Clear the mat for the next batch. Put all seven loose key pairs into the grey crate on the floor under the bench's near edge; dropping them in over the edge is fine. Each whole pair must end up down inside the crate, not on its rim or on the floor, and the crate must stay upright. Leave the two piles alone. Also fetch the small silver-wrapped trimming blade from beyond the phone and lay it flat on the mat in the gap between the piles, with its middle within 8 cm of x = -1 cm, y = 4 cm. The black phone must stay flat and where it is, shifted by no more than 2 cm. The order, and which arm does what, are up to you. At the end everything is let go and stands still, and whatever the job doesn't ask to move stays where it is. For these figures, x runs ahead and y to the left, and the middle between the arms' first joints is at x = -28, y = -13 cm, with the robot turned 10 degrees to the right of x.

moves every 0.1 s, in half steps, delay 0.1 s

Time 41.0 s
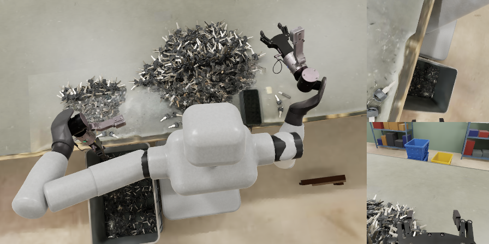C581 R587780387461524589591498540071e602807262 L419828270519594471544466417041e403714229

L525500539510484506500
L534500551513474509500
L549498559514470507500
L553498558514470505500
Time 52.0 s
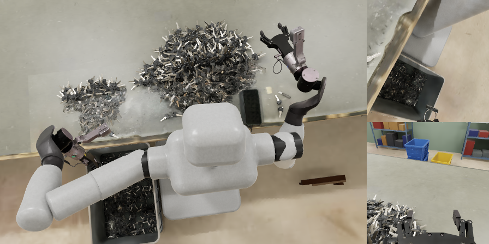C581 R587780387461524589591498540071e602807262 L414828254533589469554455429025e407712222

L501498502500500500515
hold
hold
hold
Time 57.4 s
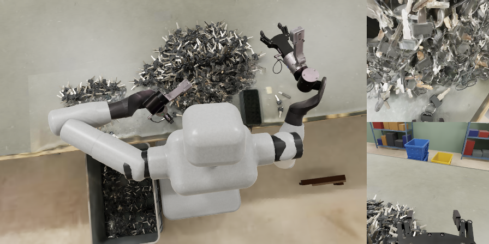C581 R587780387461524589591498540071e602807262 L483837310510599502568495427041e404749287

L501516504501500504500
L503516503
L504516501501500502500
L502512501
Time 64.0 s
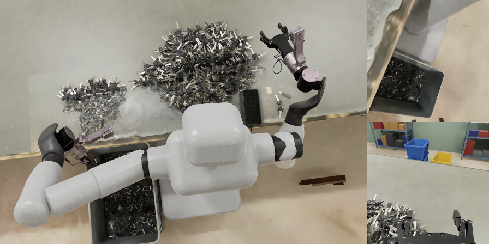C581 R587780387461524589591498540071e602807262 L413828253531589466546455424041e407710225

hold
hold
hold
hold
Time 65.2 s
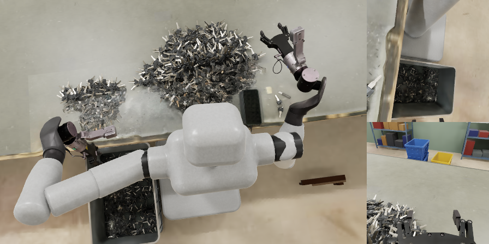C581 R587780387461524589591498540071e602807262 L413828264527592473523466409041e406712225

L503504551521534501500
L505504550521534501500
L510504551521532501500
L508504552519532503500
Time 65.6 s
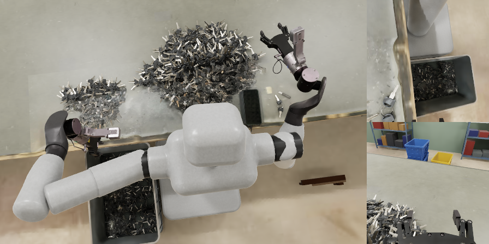C581 R587780387461524589591498540071e602807262 L413828273521596480503479402041e405712227

L509506549520534505500
L510508551518532506500
L512506544514528505500
L510504537511522503500
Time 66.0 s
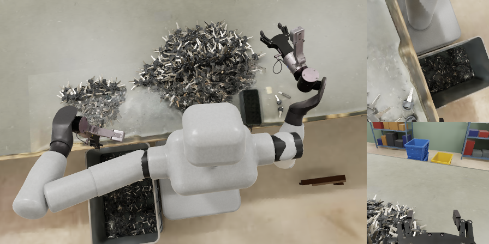C581 R587780387461524589591498540071e602807262 L414830284513599489479492403041e403715228

L508504529509516504500
L507504525507512504500
L508504523505510503500
L506504521505510503500
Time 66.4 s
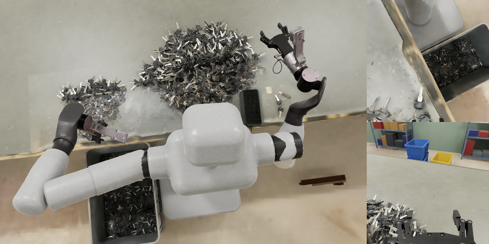C581 R587780387461524589591498540071e602807262 L416831289509599494468497405041e401718230

L505504517503508503500
L504504515503508503500
L504504515503508503500
L504502514502506501500
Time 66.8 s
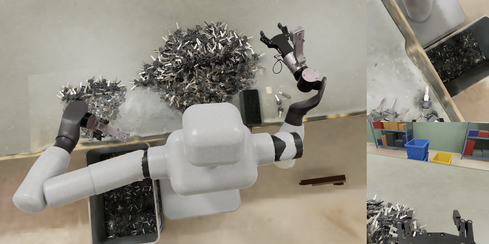C581 R587780387461524589591498540071e602807262 L416831293507600496463499407041e400720231

L503500505
L501500502
Le500508494
Le500508494
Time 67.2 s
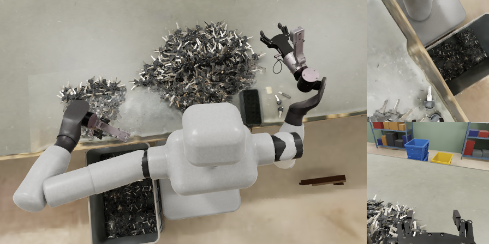C581 R587780387461524589591498540071e602807262 L417832294506600496462499408041e400721232

hold
hold
hold
hold
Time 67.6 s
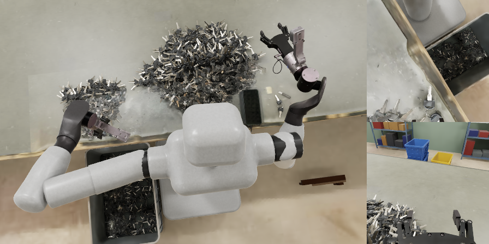C581 R587780387461524589591498540071e602807262 L417832294506600497461499408041e400722231

L506510490501498502500
L514520484503494503500
L520524480503492503500
L518524481501494504500
L512518484
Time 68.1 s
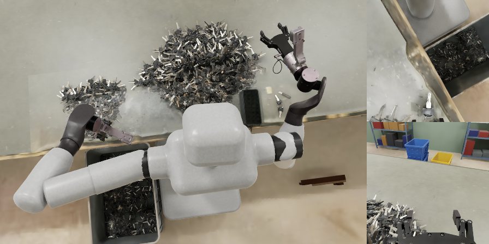C581 R587780387461524589591498540071e602807262 L419835292503600499465500406041e400721231

L511516489500498500500
L507516494
L505516497
L503516497500498500500
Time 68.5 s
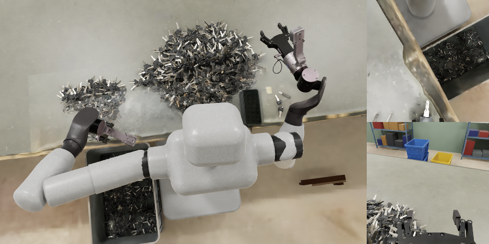C581 R587780387461524589591498540071e602807262 L420838290503600499466500406041e399722232

L501516498
L503512497500498500489
L501506498500498500489
L501502498500500500475
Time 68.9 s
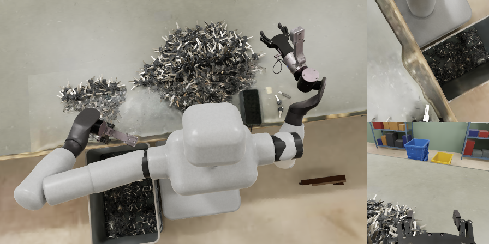C581 R587780387461524589591498540071e602807262 L421840290502600499467500406036e399723233

L502502499500500500481
L501500498500498500488
L501500498500498500491
L501500498500500500491
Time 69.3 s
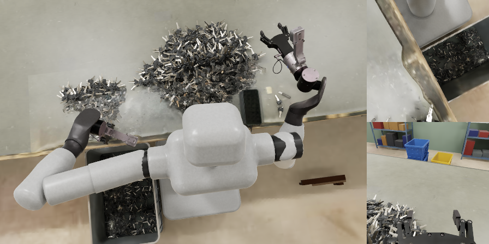C581 R587780387461524589591498540071e602807262 L421840290502600499467500405023e399723233

L502500499500500500490
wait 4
L500474500495496497490
L500450500490492492490
L492420500489490490490
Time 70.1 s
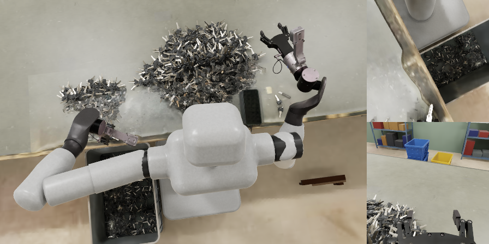C581 R587780387461524589591498540071e602807262 L422837288505600496470497405023e400722232

L484402496485486490490
L467424478487486491490
L457456464490490492490
L459474455488490495490
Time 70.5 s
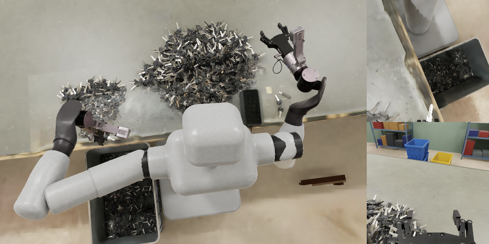C581 R587780387461524589591498540071e602807262 L419822284515598486477489403023e403717226

L458492453488490495490
L455504448488490495490e511472503
L454508444486490495490e508472508
L451510443487492497490
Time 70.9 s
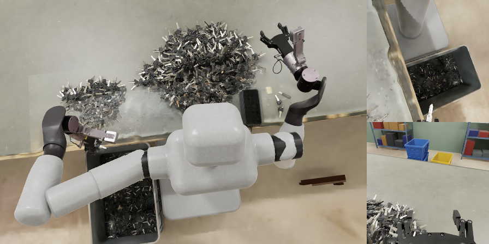C581 R587780387461524589591498540071e602807262 L412821274520596479482482403023e406712224

L450514443487492497490
L452514446489492499490
L452514446492492500490
L452514446492492502490
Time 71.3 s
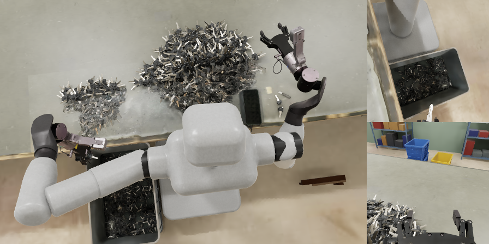C581 R587780387461524589591498540071e602807262 L403824264524593473487475404023e406709225

L454512450494492502490e501488512
L471508468e501490512
L473506470497496503490
L474506474
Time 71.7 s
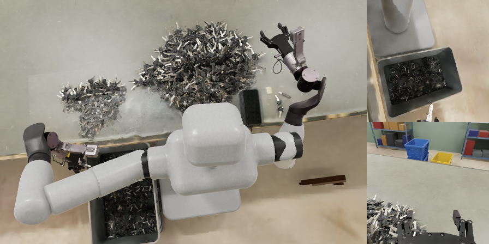C581 R587780387461524589591498540071e602807262 L396826256524593471491472404023e407708227

L474506474
L480504479499498502490
L483504484
L486504485
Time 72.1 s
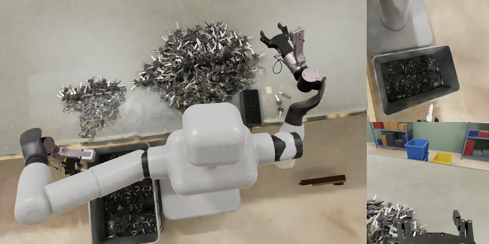C581 R587780387461524589591498540071e602807262 L392827251524593471492472404023e407708226

L486502487500498500490
L489502489
L487502489
L489502490
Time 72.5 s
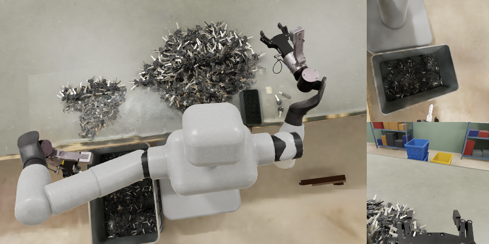C581 R587780387461524589591498540071e602807262 L390828249524593471493472404023e407708226

L493502496501498502519
L496502499501498502519
L498500501500500500515
hold
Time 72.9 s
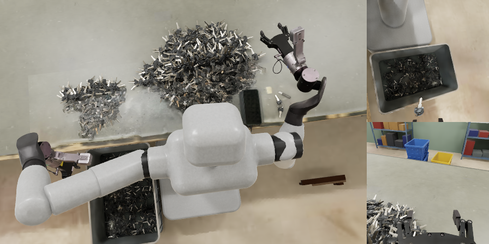C581 R587780387461524589591498540071e602807262 L389828248524593471494472404040e407708226

hold
hold
hold
hold
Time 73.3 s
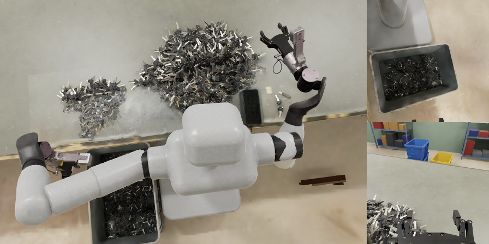C581 R587780387461524589591498540071e602807262 L389828248524593471494472404041e407708226

hold
hold
hold
hold
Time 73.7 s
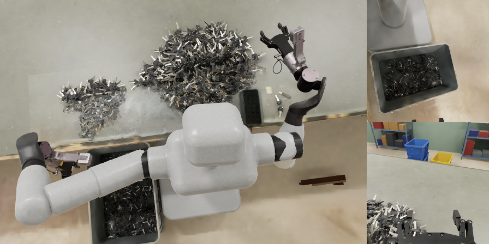C581 R587780387461524589591498540071e603807262 L389828248524593471494472404041e407708226

R500510500491498498470
R502520501482494496470
R503530503476490494479
R505538503469488494495
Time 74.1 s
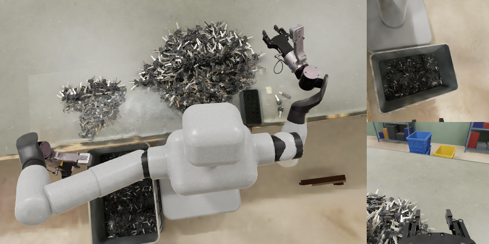C581 R587783386459532585590500543043e607805265 L389828248524593471494472404041e407708226

R504540501467486492500
R507538502467486492500
R509540502467486492500
R508542500469488492500
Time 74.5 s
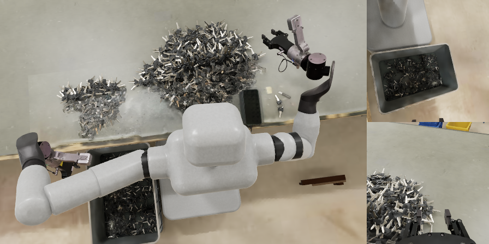C581 R588792386453553571586508551041e620798272 L389828248524593471494472404041e407708226

R510544497469488492500
R509546494467486492500e568428531
R513546488466486490500e576408529
R523550486467488486500
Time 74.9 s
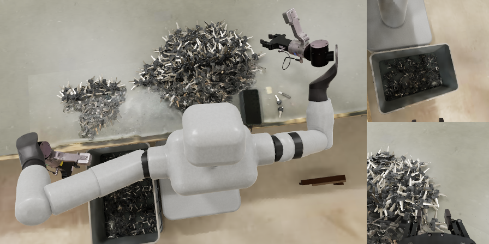C581 R588801385449569552581517557041e632786279 L389828248524593471494472404041e407708226

R523552477467488484500
R521550471467488486500
R529548461467488486500
R526544452467490486500
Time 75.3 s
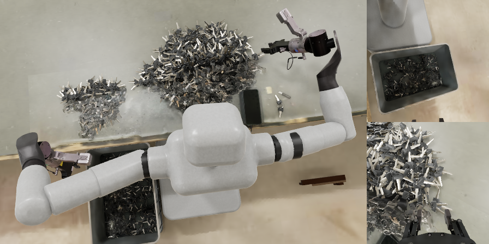C581 R592811379452583529577524559041e642769285 L389828248524593471494472404041e407708226

R529536445471494485500
R532530442475496486500
R529524447480498487500
R524518444483502490500
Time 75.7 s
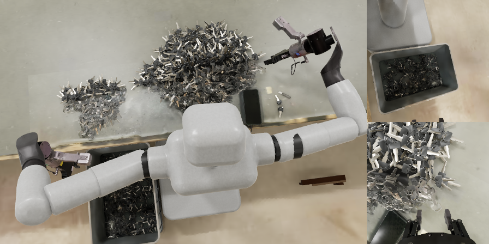C581 R596819367459591509576529558041e646755286 L389828248524593471494472404041e407708226

R525514437487504489500
R527516433486504487500
R526518429488506487500
R527516433494510485500
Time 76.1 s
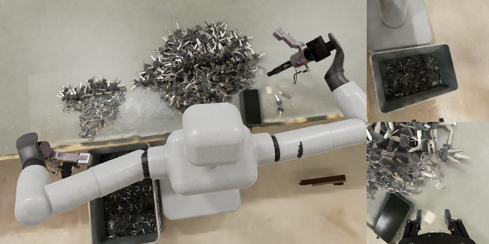C581 R601822355465594501580529552041e649744282 L389828248524593471494472404041e407708226

R524518429496510485500
R525522425497508482500
R524522429501508479500
R521520439501508481500
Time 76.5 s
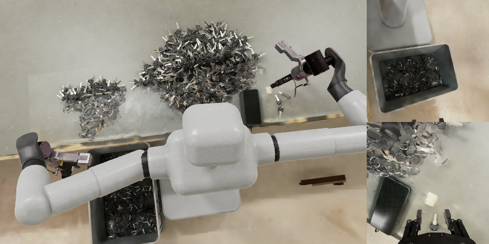C581 R605826342476597502587520546041e651734274 L389828248524593471494472404041e407708226

R513514455501506487500
R511512464501504489500
R510512468503502489500
R509512471503502489500
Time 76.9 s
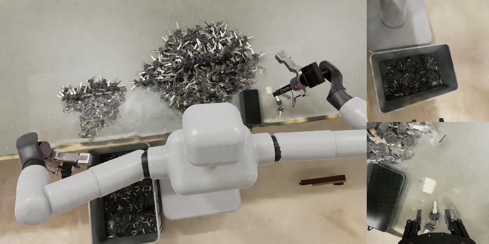C581 R608828334486599505590511542041e650727269 L389828248524593471494472404041e407708226

R506510476502502491500
R505508480500502494500
R504506482501502496500
R504506484501502496500e494480502
